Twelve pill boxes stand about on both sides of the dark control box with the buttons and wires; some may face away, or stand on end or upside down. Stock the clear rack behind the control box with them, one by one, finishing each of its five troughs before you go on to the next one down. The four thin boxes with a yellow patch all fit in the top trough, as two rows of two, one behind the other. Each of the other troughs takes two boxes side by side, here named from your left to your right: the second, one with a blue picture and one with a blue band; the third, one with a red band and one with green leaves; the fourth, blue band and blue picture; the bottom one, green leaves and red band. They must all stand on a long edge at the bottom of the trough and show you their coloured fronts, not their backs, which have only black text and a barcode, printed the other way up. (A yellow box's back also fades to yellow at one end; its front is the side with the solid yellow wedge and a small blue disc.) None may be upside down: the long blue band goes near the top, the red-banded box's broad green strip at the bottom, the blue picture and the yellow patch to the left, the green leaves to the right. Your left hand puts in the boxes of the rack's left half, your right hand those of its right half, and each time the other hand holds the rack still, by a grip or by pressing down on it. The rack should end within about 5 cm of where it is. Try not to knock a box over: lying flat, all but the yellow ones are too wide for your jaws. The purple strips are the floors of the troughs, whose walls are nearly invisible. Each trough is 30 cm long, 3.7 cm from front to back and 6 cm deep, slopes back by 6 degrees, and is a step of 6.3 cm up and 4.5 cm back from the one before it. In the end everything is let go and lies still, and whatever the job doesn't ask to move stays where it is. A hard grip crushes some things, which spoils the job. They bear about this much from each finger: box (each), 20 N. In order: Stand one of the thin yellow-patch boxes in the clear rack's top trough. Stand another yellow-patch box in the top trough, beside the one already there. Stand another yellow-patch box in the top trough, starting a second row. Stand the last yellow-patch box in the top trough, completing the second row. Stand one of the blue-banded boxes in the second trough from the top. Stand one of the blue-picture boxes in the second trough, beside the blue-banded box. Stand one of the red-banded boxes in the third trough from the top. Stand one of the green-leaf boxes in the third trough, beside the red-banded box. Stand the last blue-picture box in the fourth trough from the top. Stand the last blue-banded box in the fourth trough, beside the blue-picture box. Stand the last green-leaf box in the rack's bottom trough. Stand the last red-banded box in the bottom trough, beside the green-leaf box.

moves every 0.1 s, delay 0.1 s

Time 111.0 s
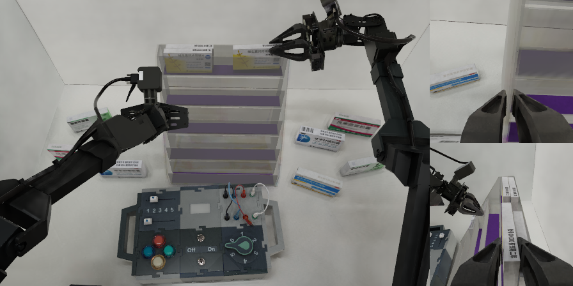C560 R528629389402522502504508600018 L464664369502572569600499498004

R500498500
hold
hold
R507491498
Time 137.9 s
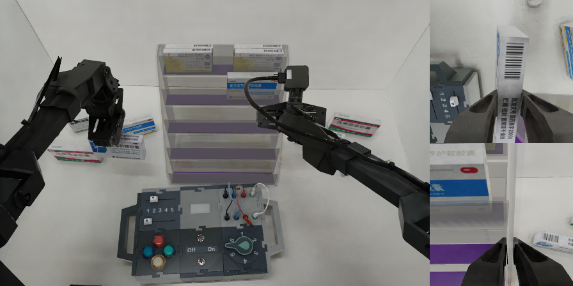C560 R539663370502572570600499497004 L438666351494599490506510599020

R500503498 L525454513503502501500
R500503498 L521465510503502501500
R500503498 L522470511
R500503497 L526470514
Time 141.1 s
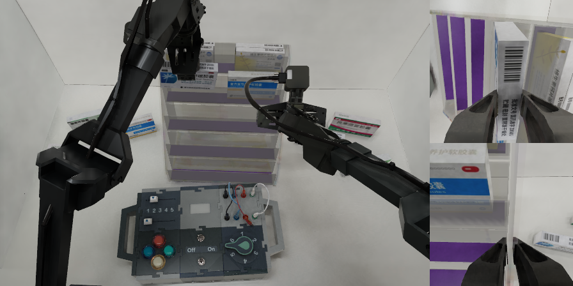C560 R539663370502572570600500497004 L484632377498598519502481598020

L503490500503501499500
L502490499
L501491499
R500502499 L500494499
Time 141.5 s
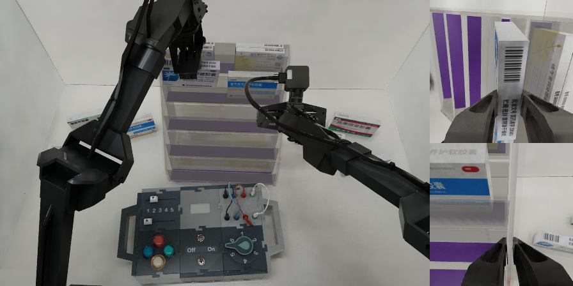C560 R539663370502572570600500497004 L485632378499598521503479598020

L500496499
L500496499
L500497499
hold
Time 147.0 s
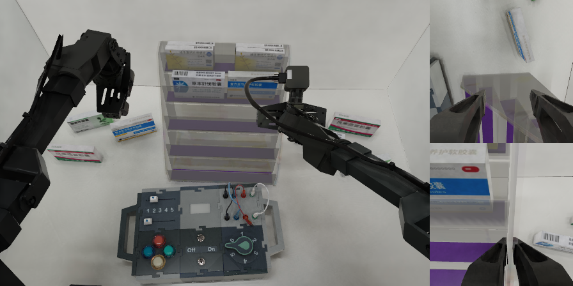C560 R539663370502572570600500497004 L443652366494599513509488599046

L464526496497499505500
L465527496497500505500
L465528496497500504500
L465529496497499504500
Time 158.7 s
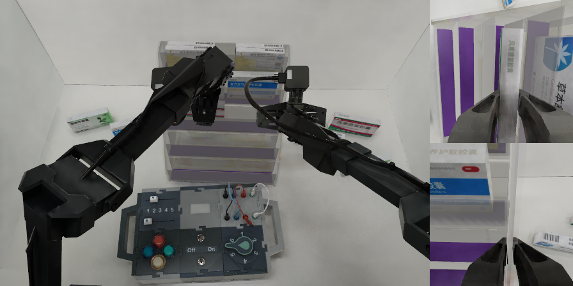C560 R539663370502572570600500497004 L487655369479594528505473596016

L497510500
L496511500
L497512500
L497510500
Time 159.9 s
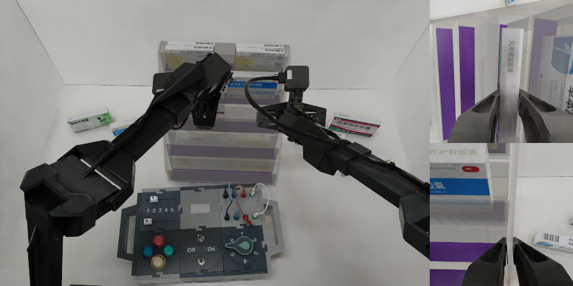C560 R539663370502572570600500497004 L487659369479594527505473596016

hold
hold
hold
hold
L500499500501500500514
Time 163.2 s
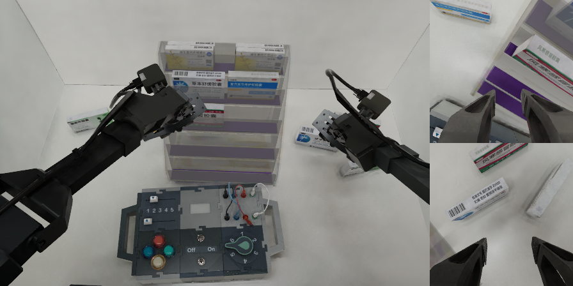C560 R576674351526591533569506428047 L471662357489592539590493542026

R536512505498519505500 L489507496502517503500
R536513505498519505500 L489508496502517503500
R535512505498519504500 L491508497502517502500
R524506506500514503500 L494505499502511501500
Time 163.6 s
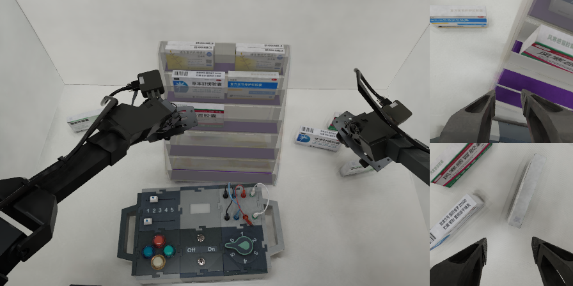C560 R588681349527594521551504414047 L467665356494591542598497522026

R520504507500512503500 L495504501502509501500
R518504507501511503500 L497505500502509501500
R519505507501512502500 L497505501502510501500
R518503507501511502500 L497504501501508501500
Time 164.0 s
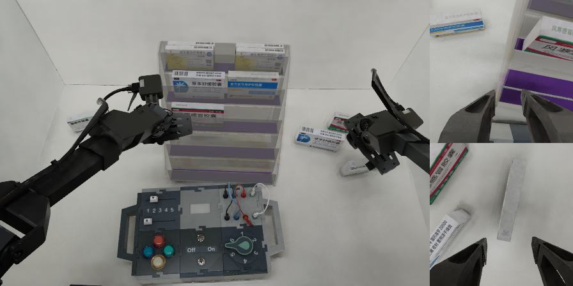C560 R594685348526596513539502408047 L465668355497590543600499509026

R514502508501509502500 L498503502502506501500
R511501509502508501500 L499503502502505500500
R510500509502507501500 L499503502502506500500
R509499509502506501500 L499503503501505501500
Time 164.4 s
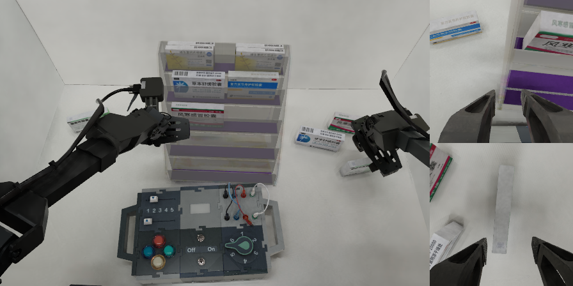C560 R598689348525597508529501404047 L464669356499589545600500501026

R510499509502506501500 L499503503501504500500
R510500509502507501500 L500504503501505500500
R508498509503505501500 L499504502500503500500
R506495508503503500500 L499504501
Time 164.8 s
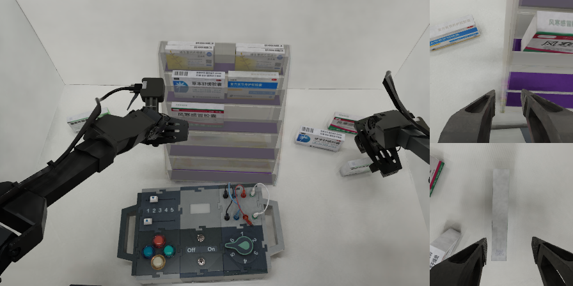C560 R599691348524597506525500403047 L464670356501589546600501495026

R505493508503502499500 L500503500
R504492509503502499500 L500503500
R504493509503501499500 L500503500
R504493509503501499500 L500503500
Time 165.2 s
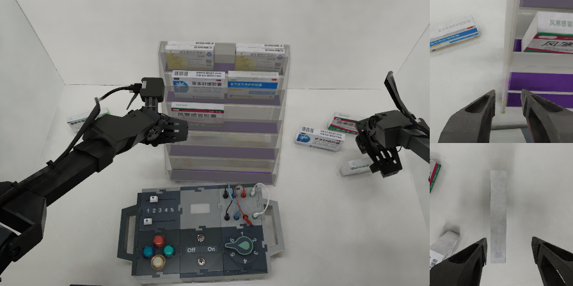C560 R600691348523597505522499403047 L464670356502589546600501495026

R503494507503501500500 L501503500
R502496505 L500503500
R502497503 L500502500
R501498502
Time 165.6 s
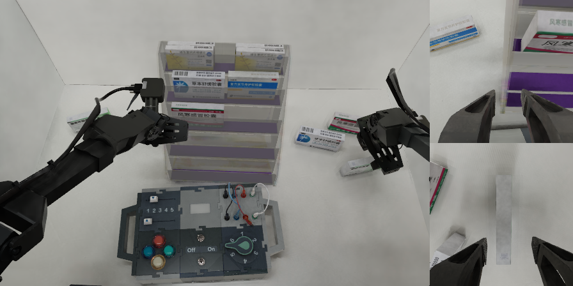C560 R601690350524597507522501402047 L464670356502589546600501494026

hold
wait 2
R502504502500500500495 L500505503501500499500
R504510504500500499495 L501508506503500498500
R506518505500501499490 L501513509
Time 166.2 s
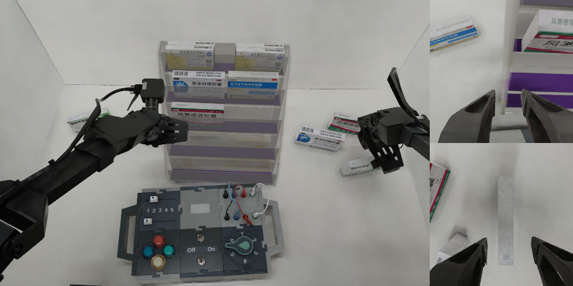C560 R601690351524597507521502402045 L464671357502589546600500494026

R506523504499501500492 L501514509
R506523503499500500491 L500513508500500499495
R506522502499500500495 L500510507500500500495
R505517501 L500507507
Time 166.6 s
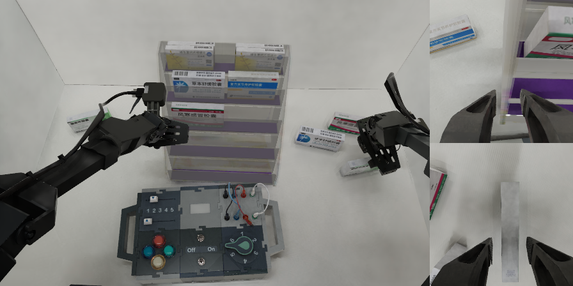C560 R603696352524597507520502402034 L464677359503588547600500494023

R503514500 L502503508
R502509500 L503500507502499499495
R501506500 L502497507502499499495
R501504499499499499495 L502495506502500499493
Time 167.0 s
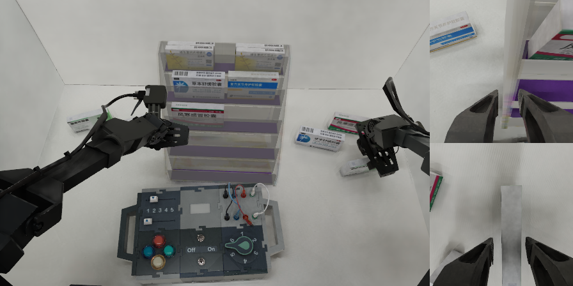C560 R604700353524597507520502402033 L464680360503589546600500494018

R501503498499500499495 L502495505502500499495
R500504498499500500490 L502495505502499499493
R500504498499500500490 L502495505501499499494
R500503499499499500490 L502496504501500499495
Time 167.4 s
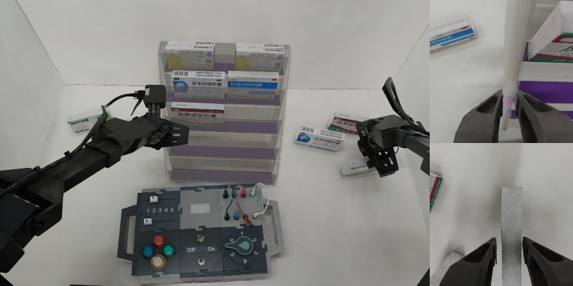C560 R604700353524597507520502402024 L464679360503588547600500494009

R500502499500499500490 L501498502500500499495
R500501499500500500491 L501498501
R500501498499500500493
R500501499499500500495
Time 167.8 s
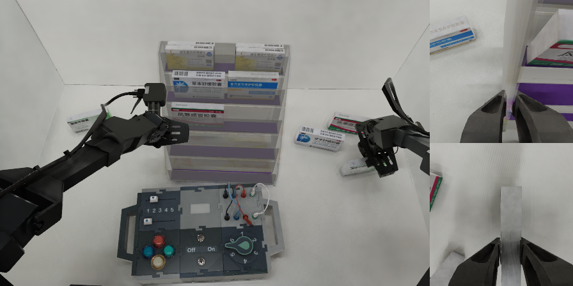C560 R604701353524597507520502402017 L464679361504588547600499494004

R500500499500500500495 L501498501501500500505
R500490499500500500505 L501501500
R500479499 L501504499
R494467499499501499500 L501503499
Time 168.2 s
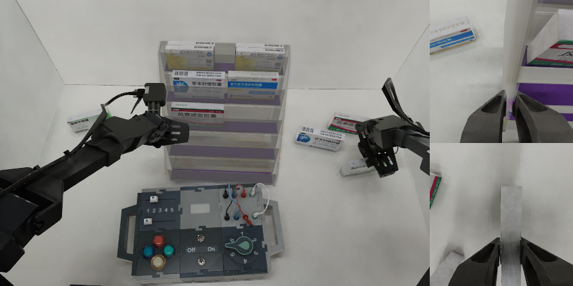C560 R604700352524597506520501402017 L464679361503588547600499494004

R488457503501502499500 L501503498
R484458506502502499500 L501504497
R475461507502502499500 L501503497
R469463505501503499500 L501503497
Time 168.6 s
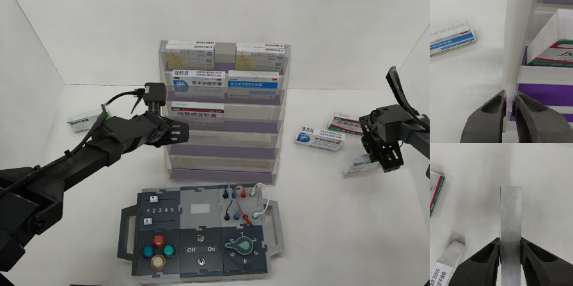C560 R602690351525597503517498402017 L464679362503588548600499494004

R467465505 L501503497
R465466505501501499500 L501503497
R465466505502502499500 L500503496
R472473504 L500503497
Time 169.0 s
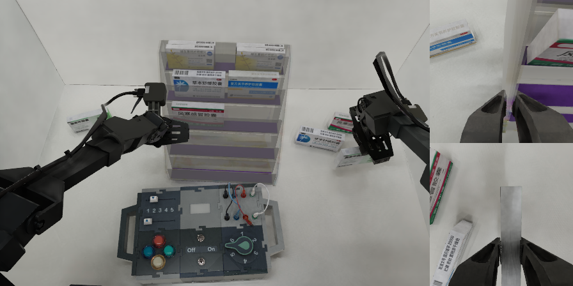C560 R592681351527596500514497401017 L464679362504587548600499494004

R471473503502501499500 L500503497
R468471503502502499500 L500503497
R474476503 L500503497
R472475504 L500503497
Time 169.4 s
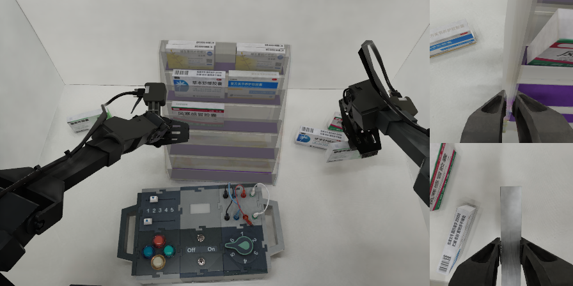C560 R585675351528596499511496401017 L464679362504587548600499494004

R470473503502501500500 L500503497
R464469503502502500500 L500503497
R461468503502502500500 L500503497
R460469502503502500500 L500503497
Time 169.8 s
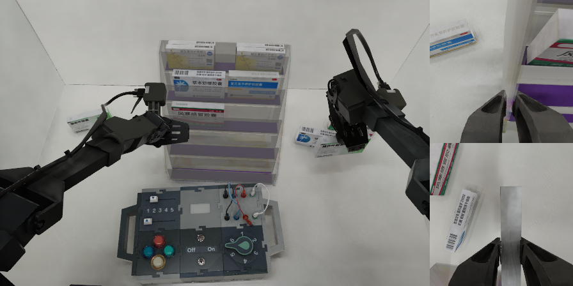C560 R574667351529596498509495401017 L464679362504587548600499494004

R461470502503502500500 L500503497
R460470502503501500500 L500503497
R460471503504501500500 L500503497
R460474503504502500500 L500503497
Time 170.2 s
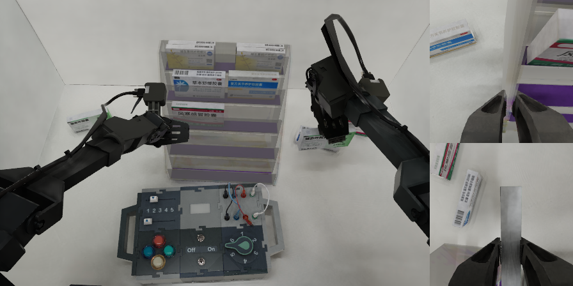C560 R562659352530596498506497400017 L464679362504587548600499494004

R458477505504502501500 L500503497
R458480506504502501500 L500503497
R458482507505502501500 L500503497
R457483507506501501500 L500503497
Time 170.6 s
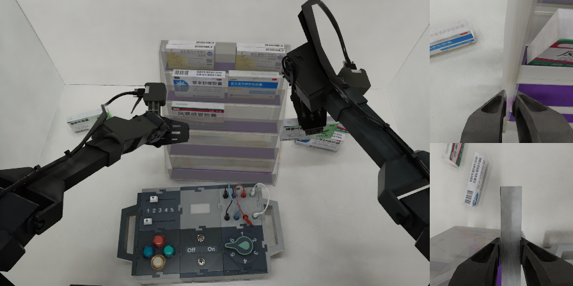C560 R551652353529596501503500400017 L464679362504587548600499494004

R457484509506501501500 L500503497
R458486511507501501500 L500503497
R459488513508502501500 L500503497
R471491509507501501500 L500503497
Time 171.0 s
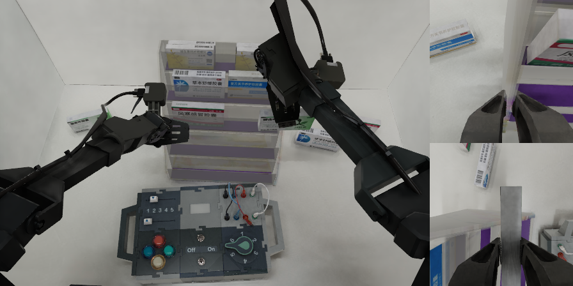C560 R537648357529596507499508400017 L464679362504587548600499494004

R475493509507500501500 L500503497
R477494511507500501500 L500503497
R476495511507501501500 L500503497
R478495508506500501500 L500503497
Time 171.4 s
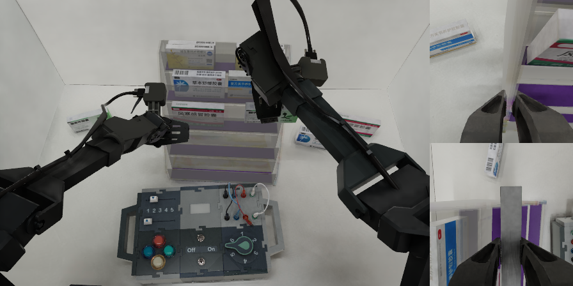C560 R529647361528595513497514401017 L464679362504587548600499494004

R482495507506500501500 L500503497
R485496507506500501500 L500503497
R486497507506500501500 L500503497
R486497506506499501500 L500503497
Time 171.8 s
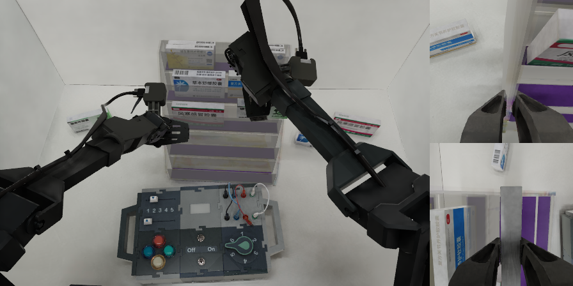C560 R525647363528594517495519402017 L464679362504587548600499494004

R486497506506499501500 L500503496
R487496507506499501500 L500503497
R487496506505499501500 L500503497
R490495505504499501500 L500503497
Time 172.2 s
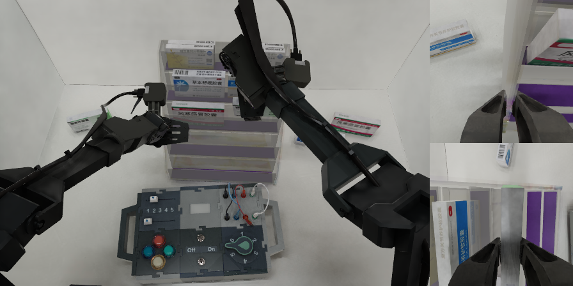C560 R523648365528594521494523403017 L464679362504587549600499494004

R492495503503499501500 L500502497
R494495502503499501500 L500502497
R494495502 L500502498
R494495502 L500502498
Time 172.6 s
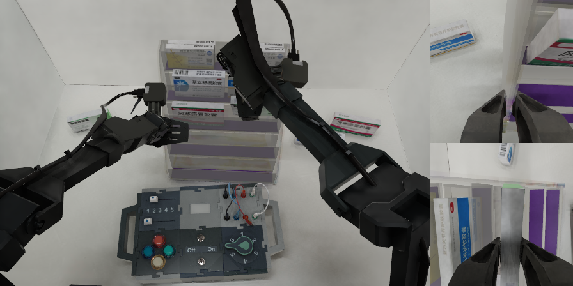C560 R522648366528593522494525403017 L464679362504587549600499495004

R495495501 L500502498
R495496500 L500502498
R496498499 L500502498
R498498499 L500502498
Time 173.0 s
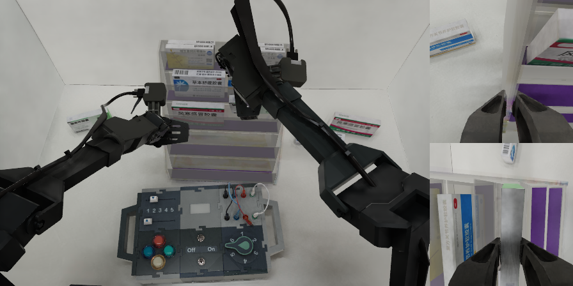C560 R521647366527593524495526404017 L464679362504587549600499494004

R499498500 L500502498
R500498500 L500502498
R501498500 L500502498
L500502498
L500502498
L500502498
L500502498
L500502498
L500502498
L500502498
R501505501 L500502498
R500512501 L500502498
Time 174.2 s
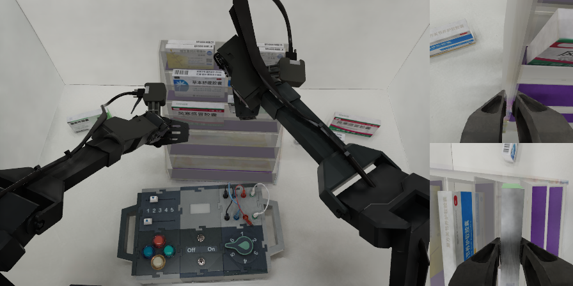C560 R520647366527593524495527404017 L464679362504587549600499494004

R501519502 L500502498
R501522501 L500502498
R502519501499499499500 L500502498
R502518501 L500502498
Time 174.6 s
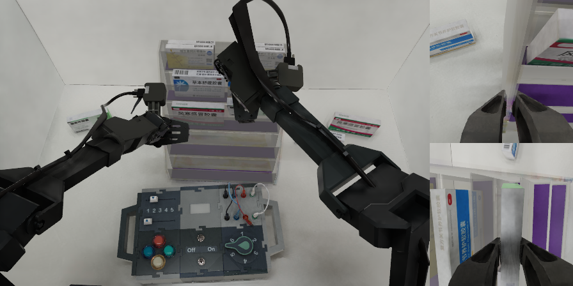C560 R520651367526593526495528404017 L464679362504587549600499494004

R503519501 L500502498
R503519501 L500502498
R502519501 L500502498
R502519501 L500502498
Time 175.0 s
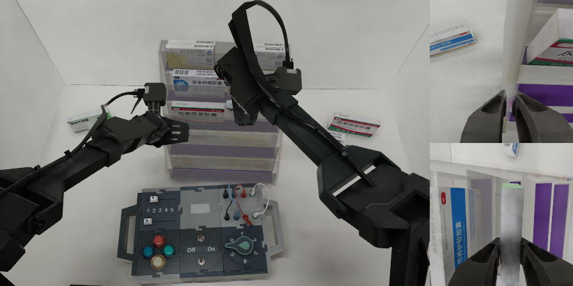C560 R520653367526593527496528404017 L464679362504587549600499494004

R503520501 L500502498
R503520501 L500502498
R504517501 L500502498
R504514501 L500502498
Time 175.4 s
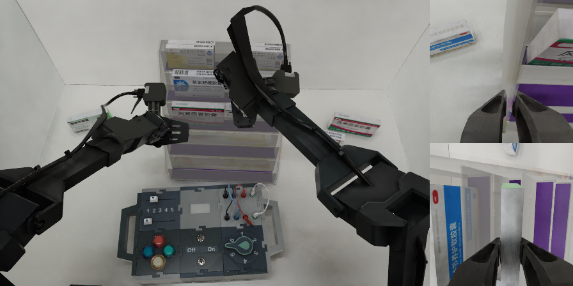C560 R519656368526593527496529404017 L464679362504587549600499494004

R504512500 L500502498
R504512500 L500502498
R504511500 L500502498
R504508500 L500502498
